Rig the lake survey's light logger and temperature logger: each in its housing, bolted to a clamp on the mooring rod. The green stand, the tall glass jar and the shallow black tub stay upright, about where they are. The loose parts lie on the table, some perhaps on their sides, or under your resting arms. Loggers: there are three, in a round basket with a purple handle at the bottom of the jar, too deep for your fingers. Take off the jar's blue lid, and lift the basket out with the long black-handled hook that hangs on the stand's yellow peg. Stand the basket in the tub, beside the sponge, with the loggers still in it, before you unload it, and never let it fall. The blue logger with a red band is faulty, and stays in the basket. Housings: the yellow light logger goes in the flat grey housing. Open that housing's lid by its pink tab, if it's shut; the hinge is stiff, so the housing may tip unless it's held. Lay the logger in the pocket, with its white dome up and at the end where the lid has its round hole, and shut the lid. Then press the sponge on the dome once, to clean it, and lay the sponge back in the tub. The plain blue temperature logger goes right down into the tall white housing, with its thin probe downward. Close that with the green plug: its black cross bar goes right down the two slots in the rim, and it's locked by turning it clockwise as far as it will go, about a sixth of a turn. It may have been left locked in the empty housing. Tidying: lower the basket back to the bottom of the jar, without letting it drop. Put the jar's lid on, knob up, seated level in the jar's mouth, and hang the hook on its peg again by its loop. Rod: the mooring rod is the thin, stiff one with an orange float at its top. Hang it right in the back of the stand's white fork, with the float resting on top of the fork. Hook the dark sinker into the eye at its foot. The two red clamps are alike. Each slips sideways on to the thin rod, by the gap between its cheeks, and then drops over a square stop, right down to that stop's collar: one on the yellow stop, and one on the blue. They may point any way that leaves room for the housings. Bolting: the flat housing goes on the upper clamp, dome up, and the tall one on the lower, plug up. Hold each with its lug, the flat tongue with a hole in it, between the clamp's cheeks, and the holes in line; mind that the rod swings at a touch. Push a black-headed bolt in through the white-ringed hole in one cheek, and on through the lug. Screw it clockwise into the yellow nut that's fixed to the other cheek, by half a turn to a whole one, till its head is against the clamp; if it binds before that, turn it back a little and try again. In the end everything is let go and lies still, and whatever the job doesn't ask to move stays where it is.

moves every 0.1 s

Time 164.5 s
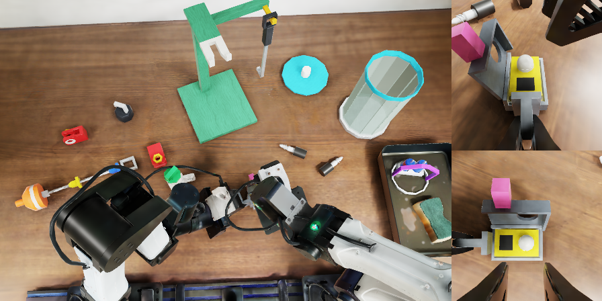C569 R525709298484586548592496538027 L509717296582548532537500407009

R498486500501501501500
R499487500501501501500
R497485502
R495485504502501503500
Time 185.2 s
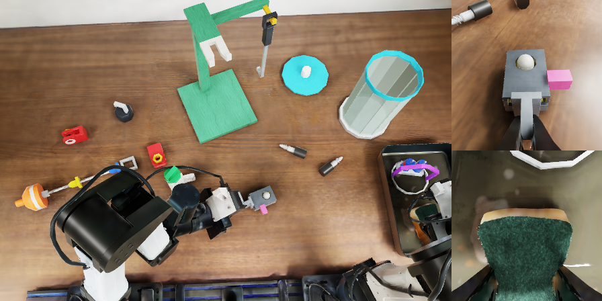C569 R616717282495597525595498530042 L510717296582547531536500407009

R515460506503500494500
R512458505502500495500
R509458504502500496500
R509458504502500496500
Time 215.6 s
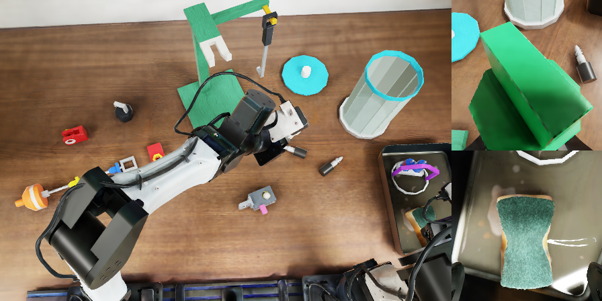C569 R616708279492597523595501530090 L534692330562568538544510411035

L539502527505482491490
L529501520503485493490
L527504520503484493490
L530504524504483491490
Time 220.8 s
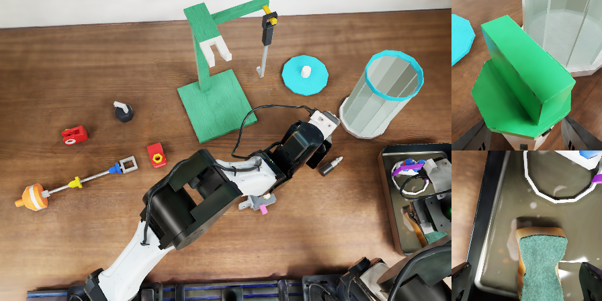C569 R607704289497599516595498530079 L558713340558553563573502432052

R473502504488514497500 L491473492502500497500
R475501503490514495500 L491472492502499497500
R472498504492513492500 L489474489502499497500
R465495508494511490500 L486474486
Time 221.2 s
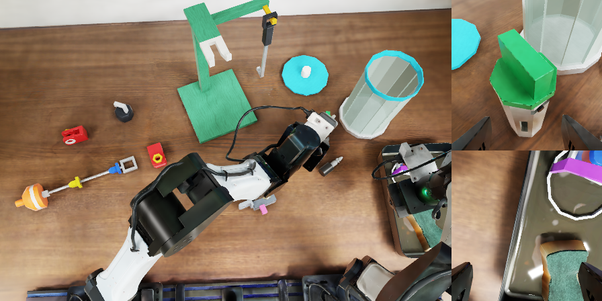C569 R596701294504599510597494525078 L556708337558552563573502431052

R476498503495511492500 L490476489502500498500
R478499503497513491500 L480477492502499498500
R475497505499513489500 L469480492501497498500
R468493510502512488500 L460481491500497499500
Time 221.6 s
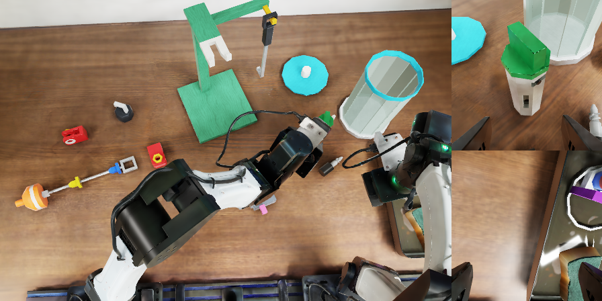C569 R585698298512599509597486521078 L550705332558553562573502431052

R480496505502512490500 L470481496501497498500
R483495508506514490500 L467480497501497497500
R481492512509515489500 L461482494501497497500
R477490515511514490500 L457483491500497498500
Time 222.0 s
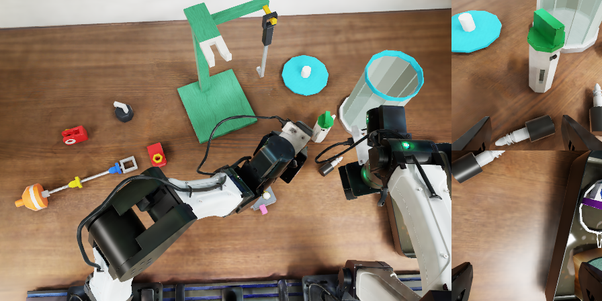C569 R576697302520597512597478514078 L540702328556553564574502433052

R480490518514516491500 L457481491501496497500
R482489521516517492500 L456482491501496497500
R484490522517517493500 L456485491500497498500
R486492522516518495500 L455486493500496498500
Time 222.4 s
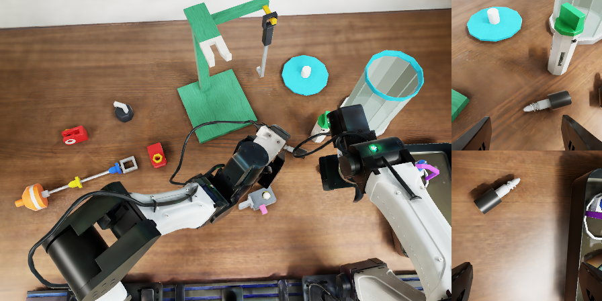C569 R567694307527593523596472500078 L526697325554552566577501436052

R487495521515518496500 L455486492500496498500
R488496521515517497500 L455488491499496498500
R489497521516517497500 L455488491499496498500
R489497521516517498500 L455488491500495498500
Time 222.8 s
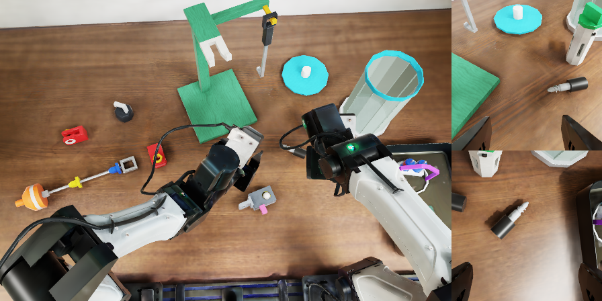C569 R561694313531590532595473484078 L513693323550552569581500441052

R490498520515517498500 L456489490500495498500
R489499523517518499500 L457490489500495498500
R488500526519520500500 L457491489499495498500
R489503528520522501500 L471494492500497499500
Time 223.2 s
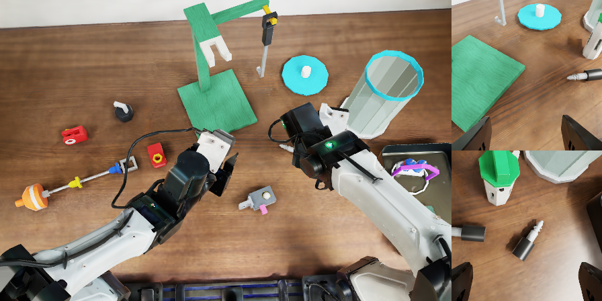C569 R556695319535585540591479466078 L499689320546551572584499447052

R490504528520523502500 L485498496
R492506528520523502500 L494503497
R493507528520523502500 L494505497
R495508526519522502500 L494505497
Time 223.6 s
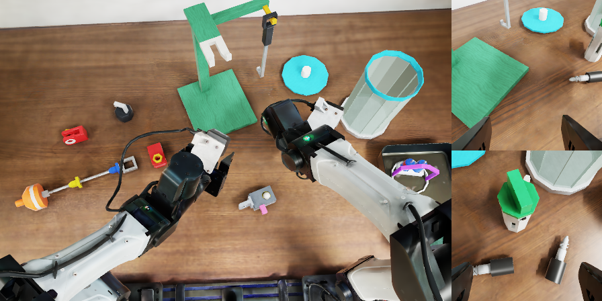C569 R552699328540579547583491445078 L498688320546550573585499447052

R497508523518519502500 L494505497
R499504517514515500500 L495503498
R504504512509510498500 L498500499
R506505511506506497500
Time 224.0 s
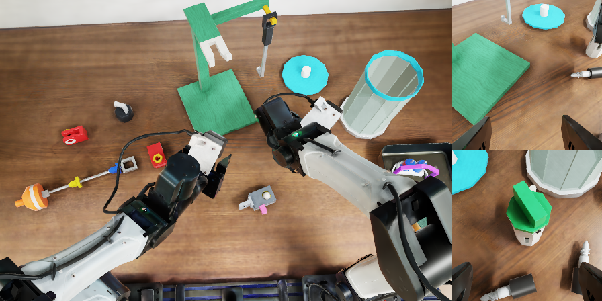C569 R551701333543575550575501434078 L497689319546551573585499447053

R507506510504504497500
R509508506502503496500
R511510505501503495500
R511511504500502495500
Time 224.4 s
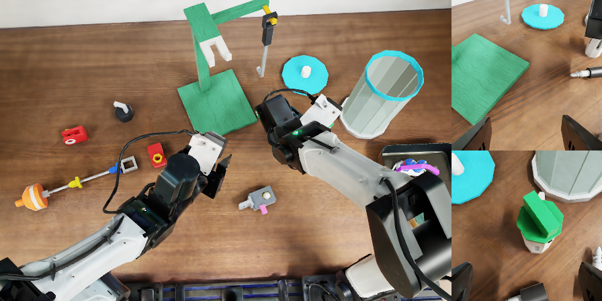C569 R551702336542574553574505433078 L497689319546551572584499447053

R512513502499502494500
R512513499498501494500
R511512497497501494500
R510511495497500494500
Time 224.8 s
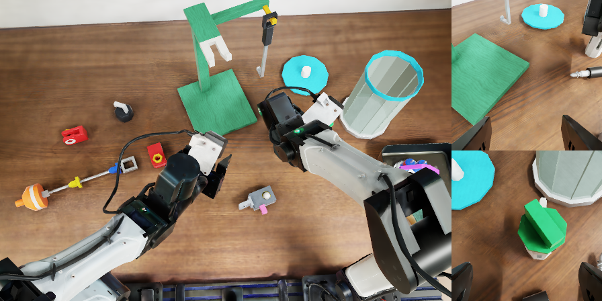C569 R552702338543573553573506432078 L497689319546551572584499447053

R509511495497500494500
R508511495497500494500
R508511494497501494500
R507509495498501495500
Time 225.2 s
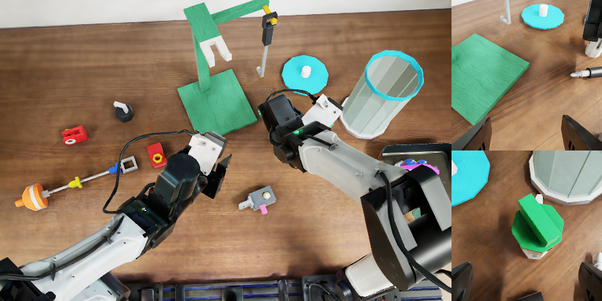C569 R553705337544573551574503433078 L497689319546551572584499447053

R505504497499501496500
R503500500
hold
hold
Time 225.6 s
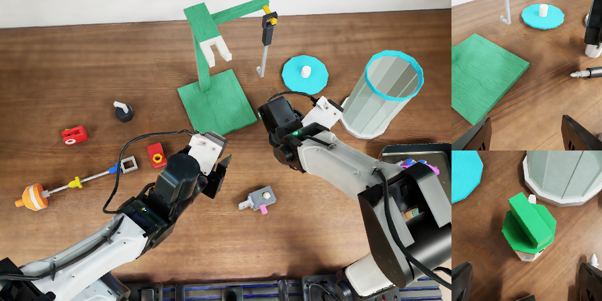C569 R554705336547572551573500432078 L497689319546551572584499447053

hold
hold
hold
R504507499499499499500
R509513498497498498500
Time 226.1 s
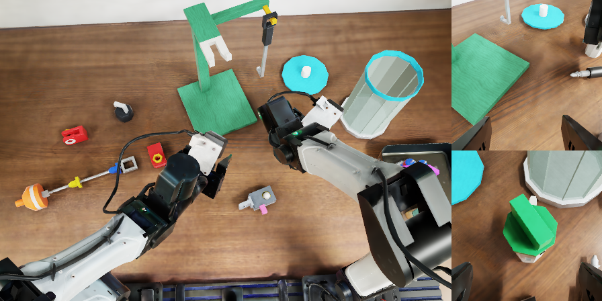C569 R555706337547572551573500432078 L497689319546551572584499447053

R512519499497497498500
R512521500497496499500
R509519504497496500500
R507517504497496500500
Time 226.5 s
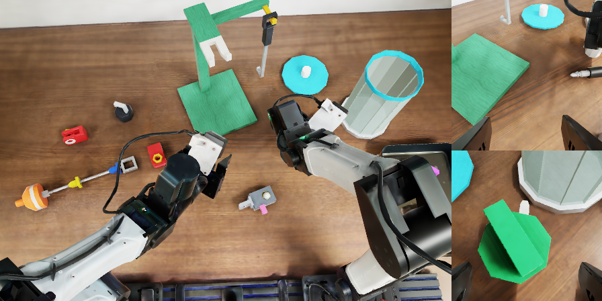C569 R559711339547571552574500433078 L497689319546551572584499447053

R504515505497497501500
R502513504498497501500
R501511505499498502500
R501509504
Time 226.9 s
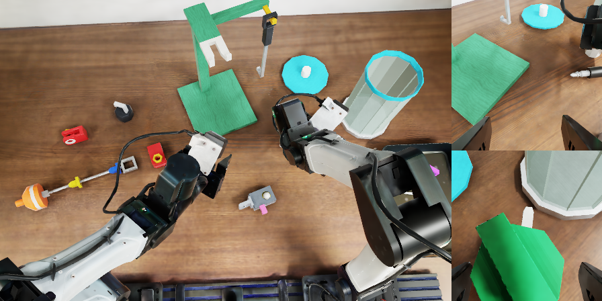C569 R560714341547571553575500434078 L497689319546551572584499447053

R501509504
R501508505500498502500
R499507505500498503500
R499505502
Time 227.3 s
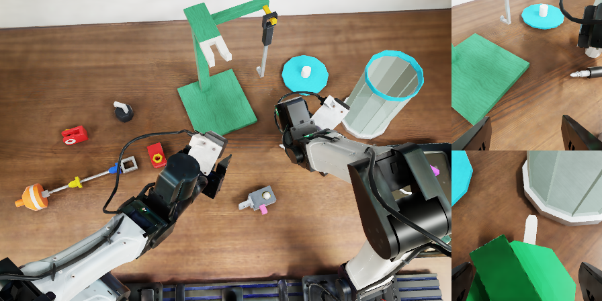C569 R561715343547570554575501434078 L497689319546551572584499447053

R498506499
R497504499
R497504499
R497504499
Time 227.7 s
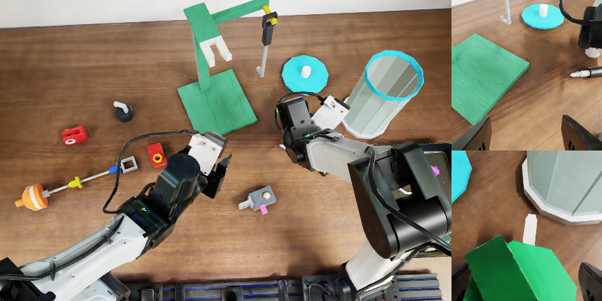C569 R561715343546571554576501434078 L497689319546551572584499447053

R498504499
R498503499
R499503499
hold
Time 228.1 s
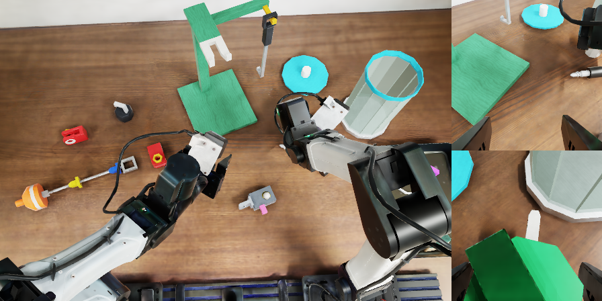C569 R561716343544572554576501435078 L497689319546551572584499447053

hold
hold
R500499500500500499460
R501499500500500499460
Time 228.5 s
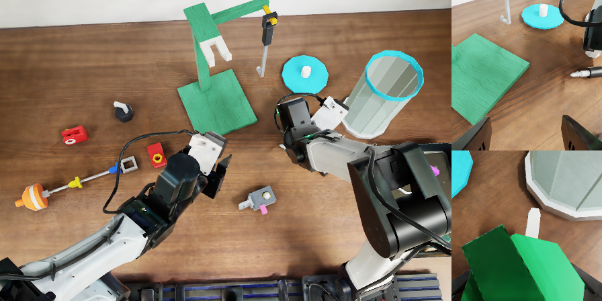C569 R561716343544572553576501435048 L497689319546551572584499447053

R501499500501500499460
R500499500501501499462
R501499499500501500467
R501499500500501500467
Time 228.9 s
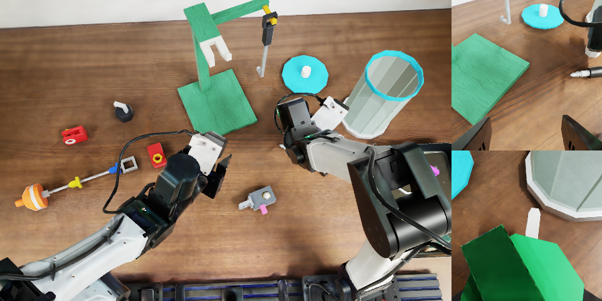C569 R561716343544572554576501435035 L497689319546551572584499447053

R500499500500501500467
hold
hold
hold
hold
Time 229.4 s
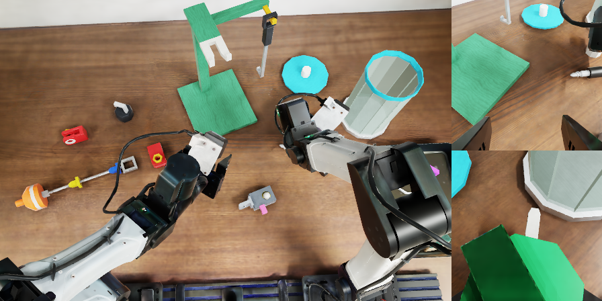C569 R561716343545572553576501435035 L497689319546551572584499447053

hold
hold
hold
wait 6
R498491506503499501490 L485497497500497499500
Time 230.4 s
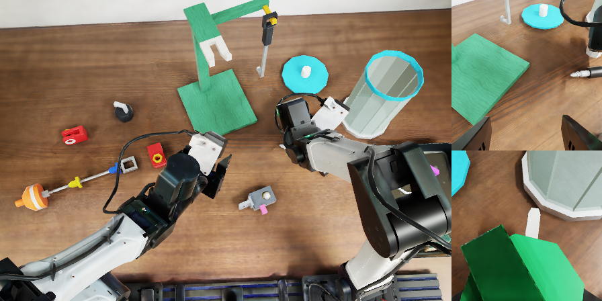C569 R561716343545572553576501435034 L496689319546551573585499447053

R496483511505499502490 L470495494500494499500
R496483510505499502490 L474494495500494499500
R496476510506500502490 L474492496500494499500
R497471508506500501490 L469495494499493499500
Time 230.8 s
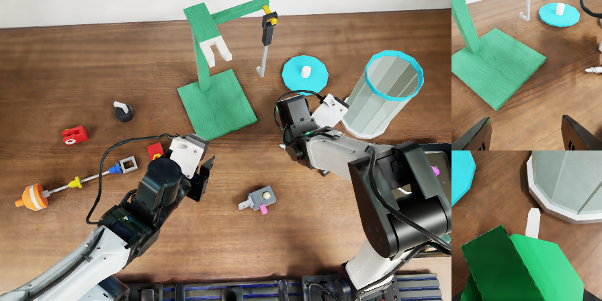C569 R560715344544572553576501435034 L486687317540552576589499454053

R497463510508500502490 L461493493500491499500
R497465511509500502490 L476493495501494498500
R498461509508500502490 L477494495500494498500
R499459505506500501490 L471497493499492499500
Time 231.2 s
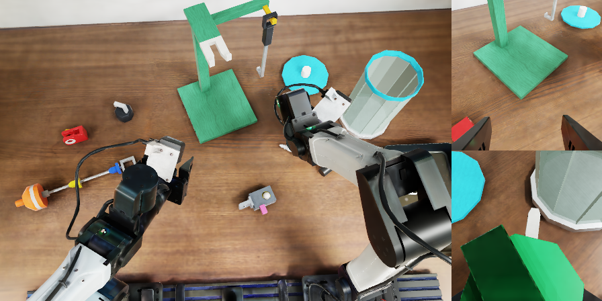C569 R560709345544572554576502435034 L475684315533551580593499463053

R499462505507500502490 L476497495499493499500
R492464503503494501490 L490496498500497499500
R487471496495487499490
R482473492491481498490
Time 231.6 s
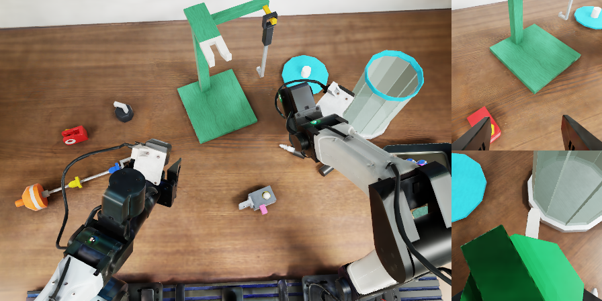C569 R560703343542575551579497438034 L471683314529551581594499467053

R478472493490478499490
R478474493490476499490
R478476493489475499490
R477475493490473500490
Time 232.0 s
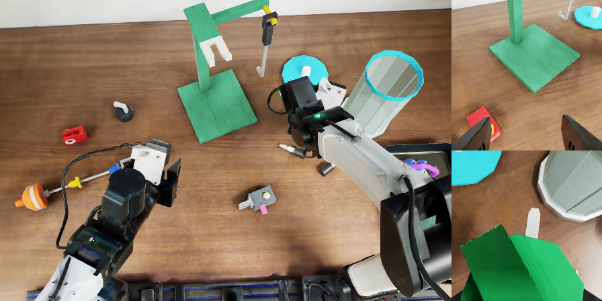C569 R556700338534583544589486457034 L471683314529551581594499467053

R474473496491472501490
R473472497492471502490
R472472497493470503490
R472475496494470503490 L500498501
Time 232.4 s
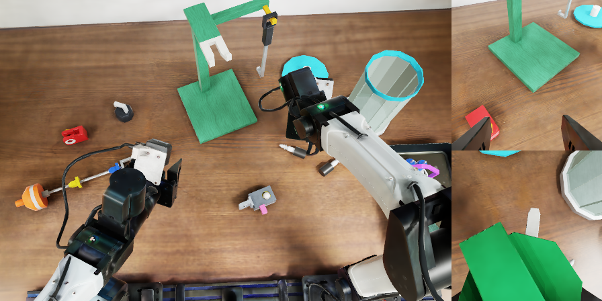C569 R550696335523589539597483482034 L471684314529552580594498467053

R472475495494470504490 L500498501
R472477494495470504490 L500498501
R472478494496470505490 L500498501
R471479493496470505490 L500498501
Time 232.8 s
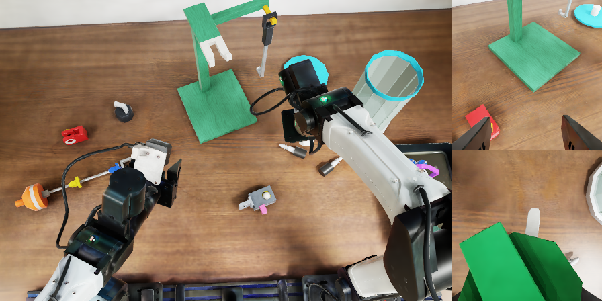C569 R545693333512594532598485509034 L471684314529552580594498467053

R471479493496469506490 L500498501
R470481493497469507490 L500498501
R470484493498469507490 L501498501
R471487491497469507490 L501498501
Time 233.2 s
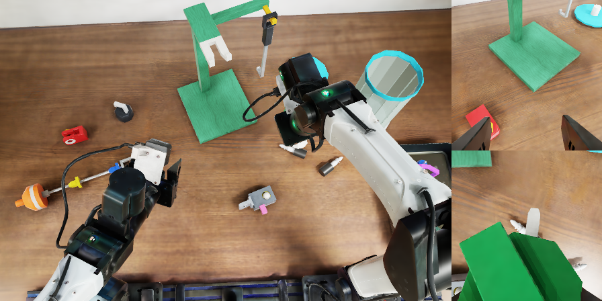C569 R539690330499596527593491535034 L471684314529552580594498467053

R471488491497468508490 L501498501
R470490491498468509490 L501497501
R470493490498468509490 L501497501
R470497489498468509490 L500497501
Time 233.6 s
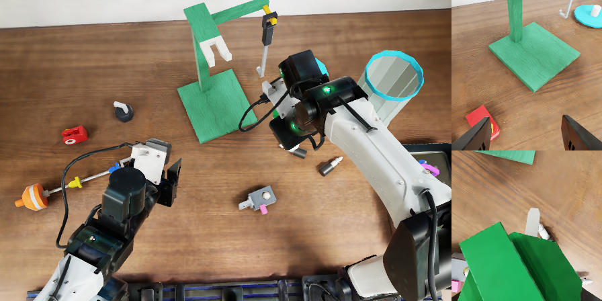C569 R533689328487597521581498559034 L471684314529552580594498467053

R470498489498468510490
R469499489499468511490
R469499489499468511490
R469500488500469512490
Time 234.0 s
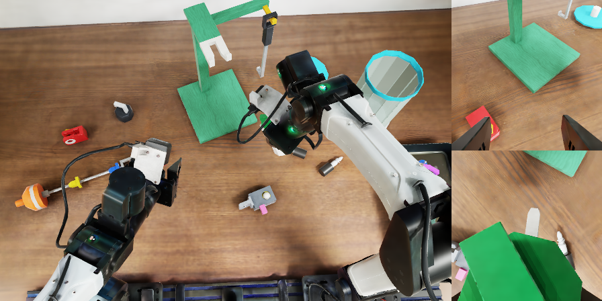C569 R527691325476596512563506578034 L471684314529552581594498467053

R469501488501469513490
R469502487502469514490
R469504487502469515490
R469508484502469515490
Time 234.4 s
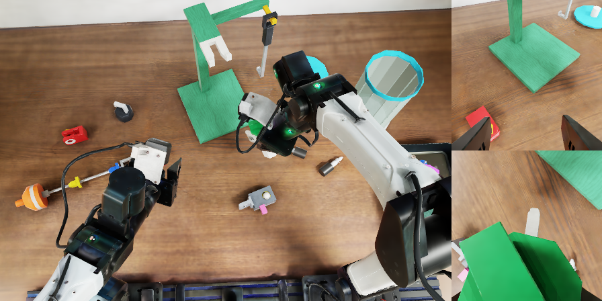C569 R520692324464593506540510591034 L471684314529551581594498467053

R470512482501469515490
R471515479501469516490
R471517478502470516490
R471518478502471517490
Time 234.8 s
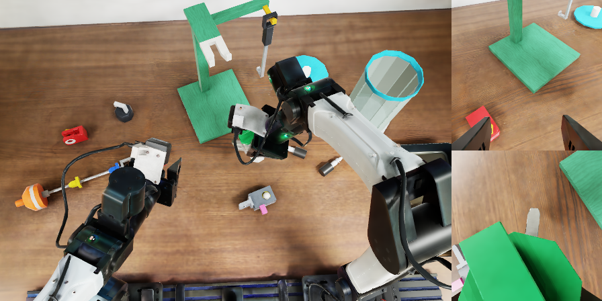C569 R514697322453588497514510598034 L471684314529551581594498467053

R472517477503471518490
R473519477503472519490
R473520476503472519490
R474520476503473519490
